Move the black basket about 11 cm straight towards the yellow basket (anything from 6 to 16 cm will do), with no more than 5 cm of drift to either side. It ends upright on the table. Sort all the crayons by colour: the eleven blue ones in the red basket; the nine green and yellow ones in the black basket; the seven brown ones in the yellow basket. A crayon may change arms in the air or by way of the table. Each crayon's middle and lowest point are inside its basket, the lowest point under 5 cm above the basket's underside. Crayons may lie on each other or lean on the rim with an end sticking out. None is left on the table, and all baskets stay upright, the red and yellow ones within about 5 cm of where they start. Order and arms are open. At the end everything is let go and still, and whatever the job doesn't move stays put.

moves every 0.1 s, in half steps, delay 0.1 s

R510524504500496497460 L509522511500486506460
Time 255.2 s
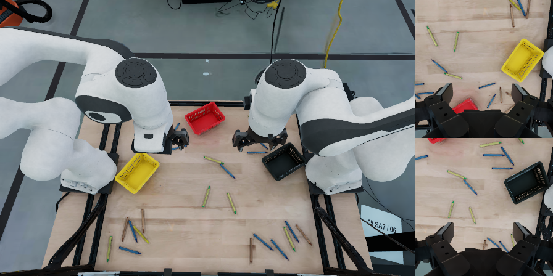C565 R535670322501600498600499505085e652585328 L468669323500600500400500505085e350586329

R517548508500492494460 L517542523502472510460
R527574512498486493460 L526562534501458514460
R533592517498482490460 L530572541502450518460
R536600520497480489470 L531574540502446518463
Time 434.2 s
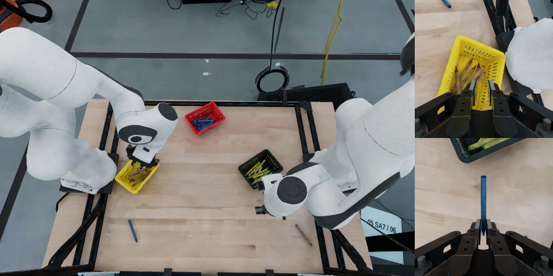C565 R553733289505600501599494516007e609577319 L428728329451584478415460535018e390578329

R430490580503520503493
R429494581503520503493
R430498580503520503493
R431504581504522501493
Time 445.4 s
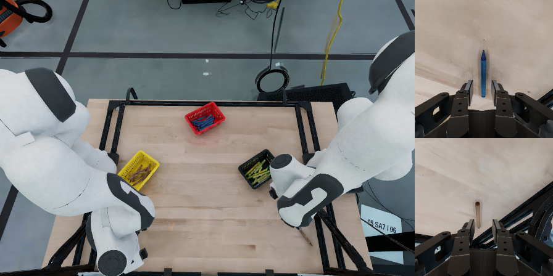C565 R588743274540579454582491556027e594582312 L425749272483593533411499455028e415587303

R500526467494500503500 L503506494
R500524467494500503500 L503502497
R500520470
R500520473
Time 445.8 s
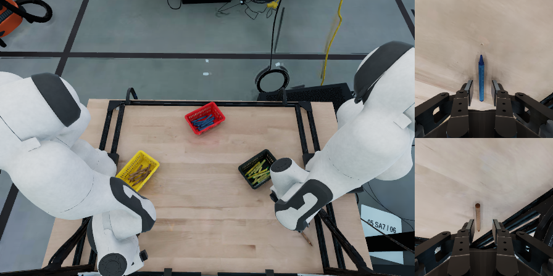C565 R590745272540579454582491556027e588584310 L425750271482593533411499454028e416588301

R497520473
R498518476
R498518476
R498516476
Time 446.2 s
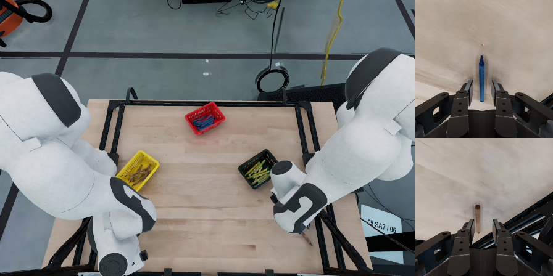C565 R590747271540579453582491556027e585585308 L425750271482593533411499454028e416589301

R496514478
R495510479
R493508480
R492506482
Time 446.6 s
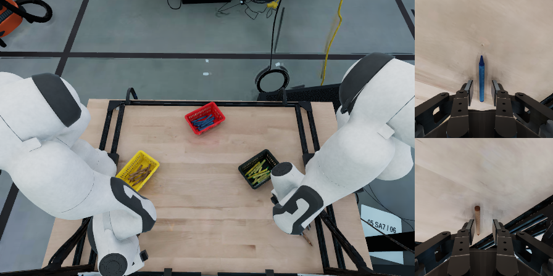C565 R591748271541579453582491556027e583587308 L425750271482593533411499454028e416589301

R492504482
R492504482
R494504486
R495504493
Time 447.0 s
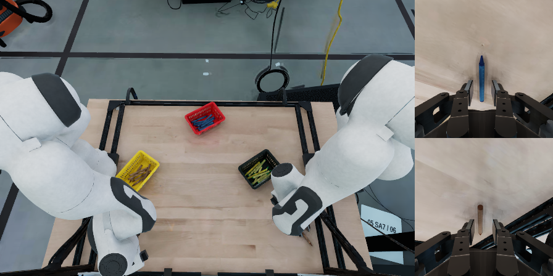C565 R590749269540579452582493556027e583587307 L425750271482593533411499454028e416588302

R497502497
L499498504
R497500503 L497500503
hold
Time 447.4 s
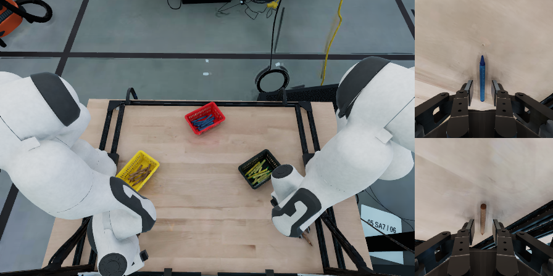C565 R590749268539579452582493557027e582587306 L425750271483593533411500454028e416588302

hold
hold
hold
hold
L500500500500502500472
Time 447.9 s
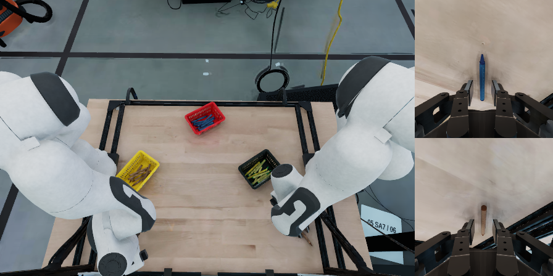C565 R590749268539579452582493556027e582587306 L425750272482593533411500454027e416588302

L500498500500500500472
L500500500500500500475
L500500500500500500484
L503488497500500500492
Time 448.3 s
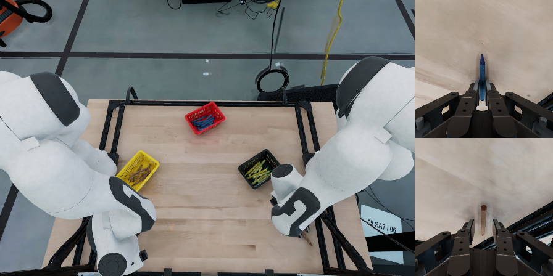C565 R590749268539579452582493556027e582587306 L425750272483593533411500454007e415588302

L507474493500500500493
L520448508499494499493
L532424521497486497493
L542422546496480496493
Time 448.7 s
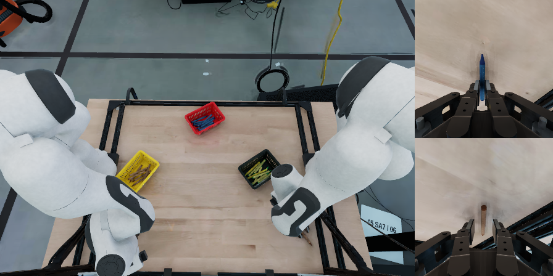C565 R590749268539579452582493556027e582587306 L426745271483593533412500453007e411586305

L545426569495478493493
L540438578495478493493
L536446582495476493493
L536450582494474495493
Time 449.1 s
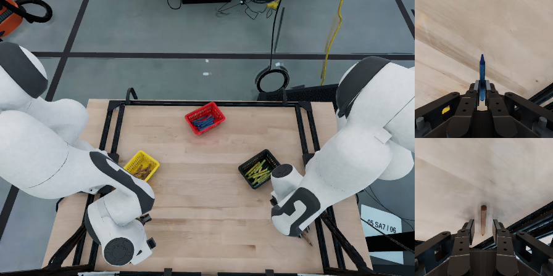C565 R590749268539579452582493556027e582587306 L433736281483594530417503444007e400581312

L536452576494476495493
L539462579493474496493
L540472580491472495493
L539480579491472495493
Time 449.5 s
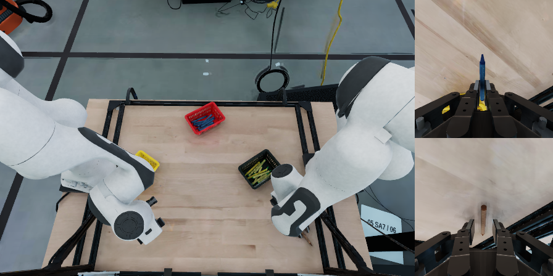C565 R590749268539579452582493556027e582587306 L439731292482595527425505434008e392579318

L540488580491472495493
L543494580491472495493
L544498576491472495493
L550502578491472495493
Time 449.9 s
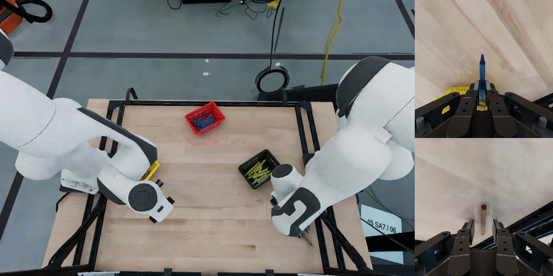C565 R590749268539578452582493556027e582587306 L445729304480595522437505423008e389578321

L552504583491472492493
L552504580491474492493
L553504581493472493493
L555506583493472493493
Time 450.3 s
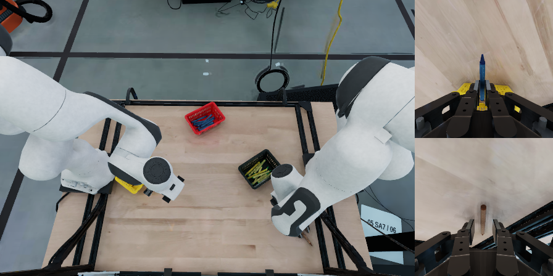C565 R590749268539578452582493556027e582587306 L451729316479596517449504414008e390578323

L556506578494472495493
L562508581494472495493
L565510584493472496493
L563512582494472497493
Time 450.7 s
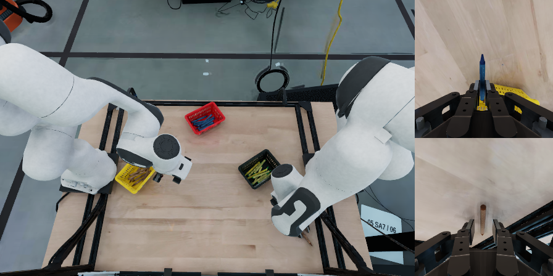C565 R590749268539578452582493556027e582587306 L456728328480597512463503407008e392578326

L565514586494472497493
L566516588494470497493
L563518585496472499493
L563518588494472500493
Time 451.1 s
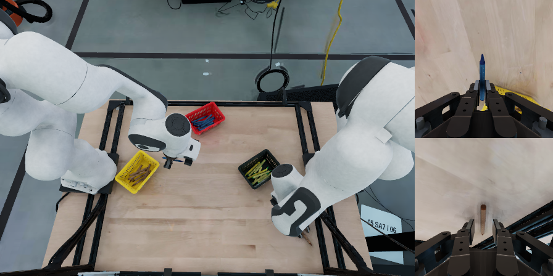C565 R590749268539578452582493556027e582587306 L463727340480598507477502403008e397579329

L562518589494470500493
L560518585493470502493
L560518588493470502493
L560518588493468505493
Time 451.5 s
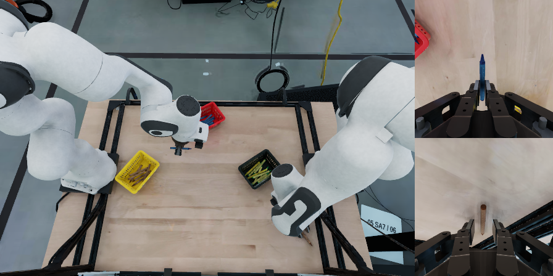C565 R590749268539579452582493556027e582587307 L470727352481598503491501400008e404580332

L558518585492470506493
L558518588492470506493
L558518591492470506493
L555518588492472506493
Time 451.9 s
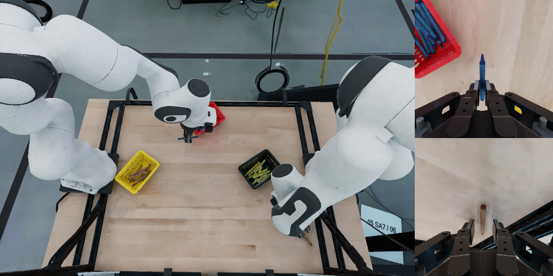C565 R590749268539579452582493556027e582587307 L477727363480598498506500400008e411582336

L556520590492472506493
L558520591492472506493
L555522588492474506493
L556526592493474507493
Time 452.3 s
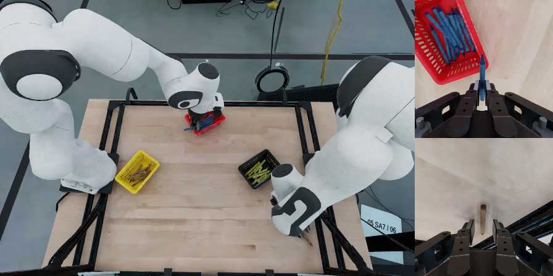C565 R590749268539579452582493556027e582587307 L485726377479598493521498402008e419586341

L558530594493474507493
L556532590493476507493
L546560572495478506493
L535588554495480506493
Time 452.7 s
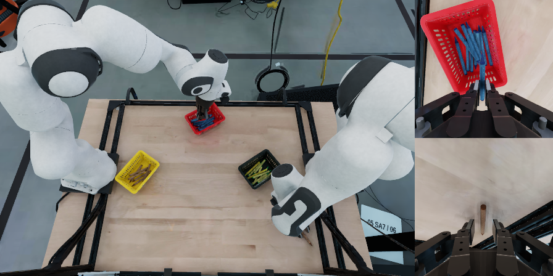C565 R590749268539578452582493556027e582587307 L490727387479597491530497405008e425591345

L524588533495486506493
L516588521496490504493
L515580516497492500493
L515560516499494499514
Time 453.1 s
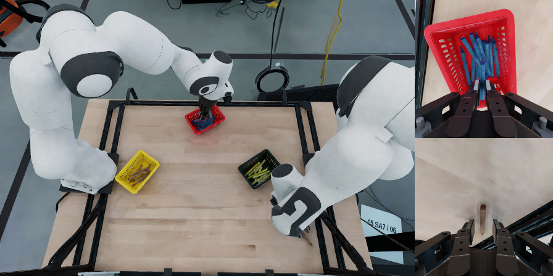C565 R590749268539578452582493556027e582587307 L492737389476596488534496406008e432596348

L513542515500494497511
L516516515500496497510
L518496516
L519474518
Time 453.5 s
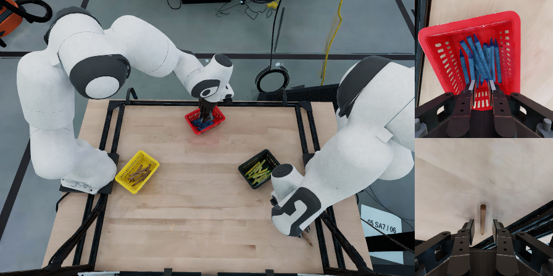C565 R590749268539578452582493556027e582587307 L492739390476596488534497406018e434597349

L516454515
L510436512497496500540
L506426514497496500540
L503424514499496501540
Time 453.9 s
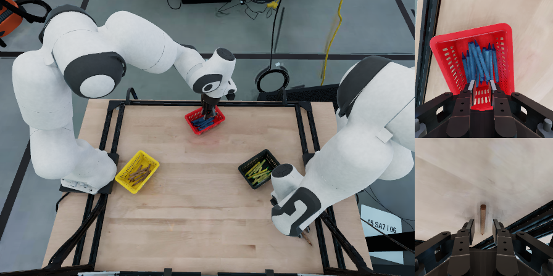C565 R590749268539578452582493556027e582587307 L495730391478597487535496406029e431595348

L503426514499496501540
L499452513500498503540
L498478511500498503540
L496500510502498504532
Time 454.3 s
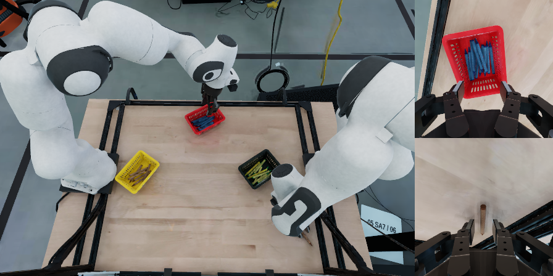C565 R590749268539578452582493556027e582587307 L497719391479597486535494407061e426592346

L493512510502498504524
L493516510502498504516
L493516510502498504507
L495516509
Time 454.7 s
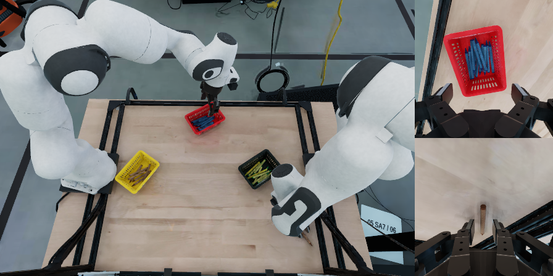C565 R590749268539578452582493556027e582587307 L496719392479597486536494407085e426591346

L497514506
L502510504
L504504504
L507498504
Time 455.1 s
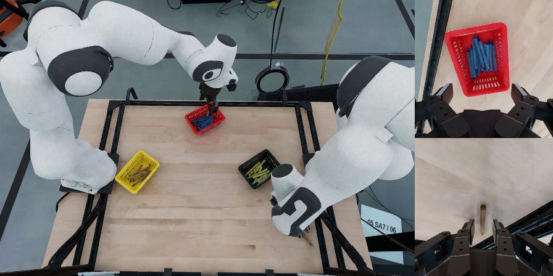C565 R590749268539578452582493556027e582587307 L495721392477596486536495407085e427592346

L507496504
L504496504
hold
hold
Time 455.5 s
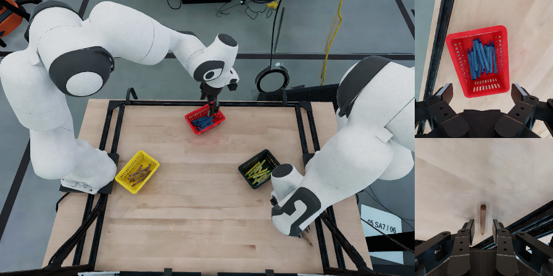C565 R590749268539578452582493556027e582587307 L496721393478597487536496407085e427592346

hold
hold
R500500500500500500473
R500500500500500500473
R500500500500500500476
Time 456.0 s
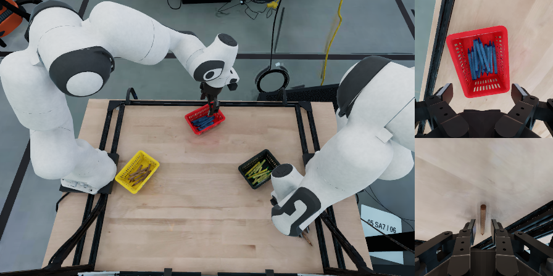C565 R590749268539578452582493556013e582587307 L496721393478597487536496407085e427592346

R500500500500500500487
R495490506500500500493
R488478513500500500493
R459460527504504501493
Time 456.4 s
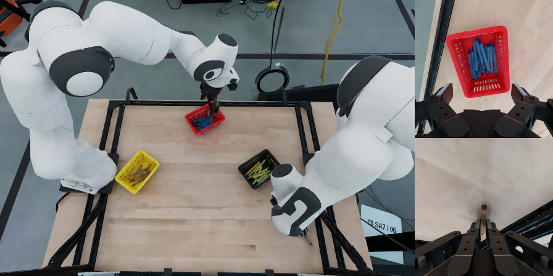C565 R590748269540578452582493557007e584586308 L496721393478597487536496407085e427592346

R434442540510508501493
R413446539513512501493
R404454531514514502493
R408468524514514499493
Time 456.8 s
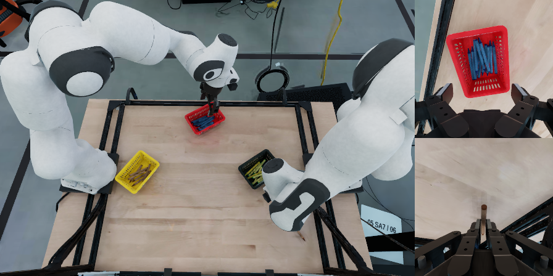C565 R579742274539581456584489553007e589583312 L496721393478597487536496407085e427592346

R407478515514516499493
R403484511514516497493
R400488509513516498493
R399490510511516497493
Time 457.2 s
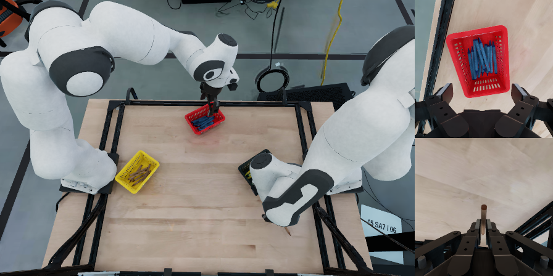C565 R565739278536584460588484546007e592581316 L496721393478597487536496407085e427592346

R397490509513518495493
R400494509513518495493
R399498510513518495493
R397500509511518494493
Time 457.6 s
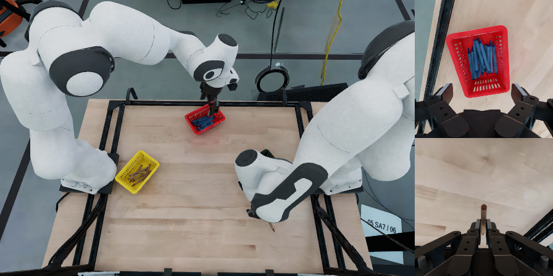C565 R551736281533587463591481536007e590582318 L496721393478597487536496407085e427592346

R400502509511518494493
R397504512510518495493
R394504512510518495493
R397504512510518495493
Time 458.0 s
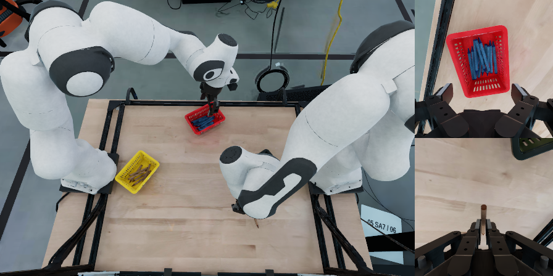C565 R537734285530589466594478526007e586583319 L496721393478597487536496407085e427592346

R396504513508520497493
R396504513508520497493
R397504514507520498493
R396504516507520498493
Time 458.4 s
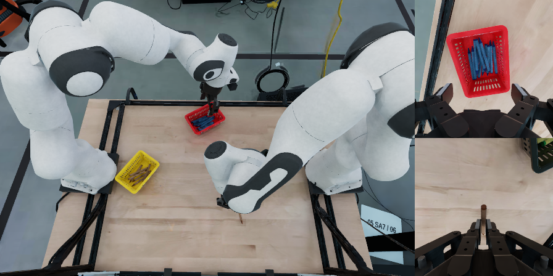C565 R524732289526591467596477515007e582585320 L496721393478597487536496407085e427592346

R396506516508520500493
R396506516507520501493
R396506516506520503493
R396506519506522503493
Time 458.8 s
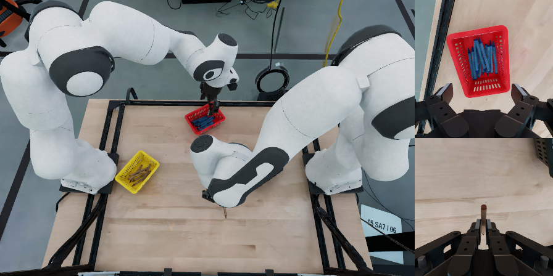C565 R510731293521593468598479503007e578587320 L496721393478597487536496407085e427592346

R398506520506522503493
R396506522504522504493
R395506523505522507493
R395506523505520507493
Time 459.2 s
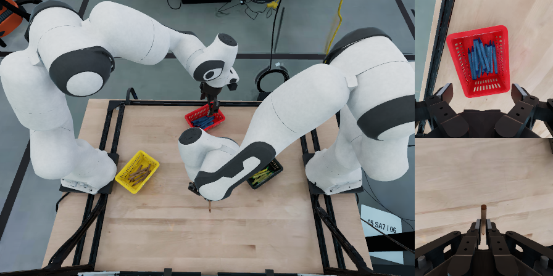C565 R497729298514594469598482490007e574589321 L496721393478597487536496407085e427592346

R393508524503522508493
R392508526503522511493
R392510526503522511493
R391510527503522514493
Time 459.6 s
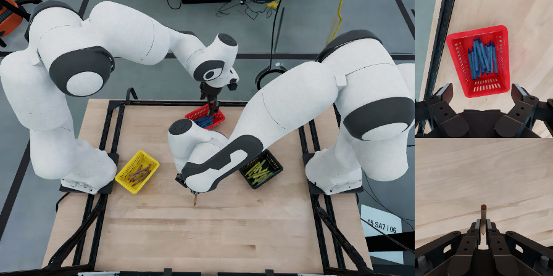C565 R484727305507595469597486479007e570592322 L496721393478597487536496407085e427592346

R388510528502524515493
R389510526502524515493
R389510526501524517493
R388510525499524518493
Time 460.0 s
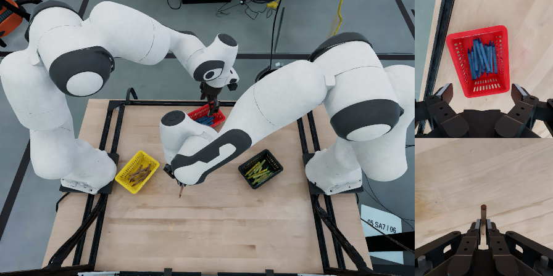C565 R471725312497596472594493468007e567594323 L496721393478597487536496407085e427592346

R388512525498524517493
R386514526497524519493
R387516529497524519493
R387520529498524520493
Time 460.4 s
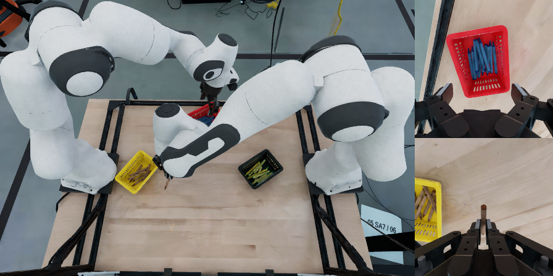C565 R458724318487595473590500457007e562598324 L496721393478597487536496407085e427592346

R387522529495524520493
R387522529495522520493
R387522529495522520493
R385528528495522520493
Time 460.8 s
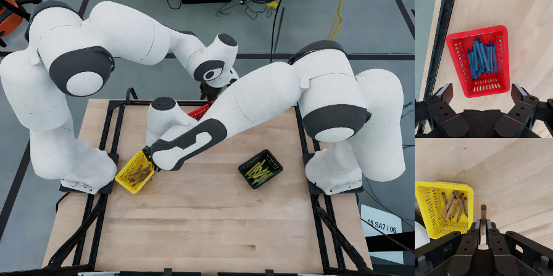C565 R446724326476594474585507447007e557603326 L496721393478597487536496407085e427592346

R384534526495522520493
R388538519495520520493
R408556503495516517493
R427568488495512514493
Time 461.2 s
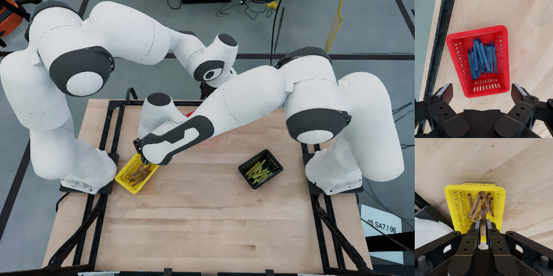C565 R434726333467591477579513440007e552609328 L496721393478597487536496407085e427592346

R444572478493510513493
R454568474495508512493
R459558476496506510493
R465544479498502511493
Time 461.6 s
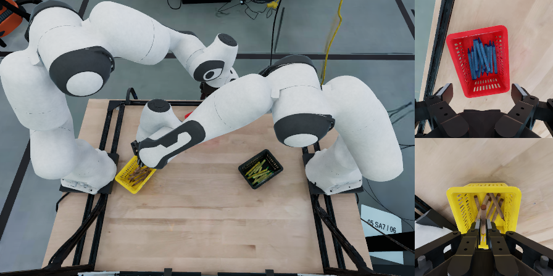C565 R430734332464590477575514436007e548615329 L496721393478597487536496407085e427592346

R467536480498502509493
R469532480498500509493
R471534481498500509493
R472536480498500509493
